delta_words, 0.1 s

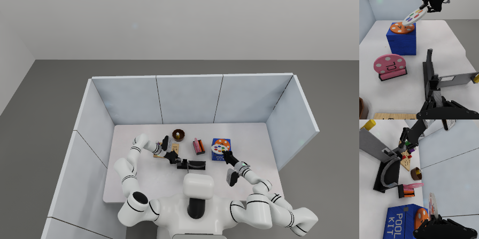R 250 1194 572, -45 42 79, 4 -87 49, 6. L -30 1294 568, 66 75 -3, -5 0 -100, 16. Camera 1381, -1 82 57, 100 2 0

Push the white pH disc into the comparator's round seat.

R left 9 up 14 near 4 tipnear 9 ccw 3 tipright 1 close 6 L tipaway 0 close 16
